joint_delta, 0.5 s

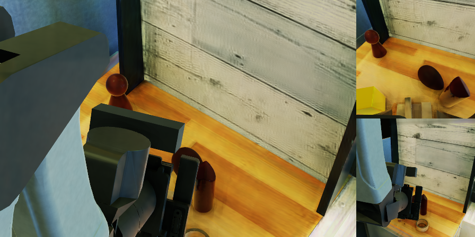R joints 18 106 14 58 -3 -2, 306 106 25, 78 30 -55, 36 -93 -1, 72. Camera 28 -160 627, 51 41 -76, 62 -78 0

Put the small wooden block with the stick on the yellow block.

R504519512488502496501
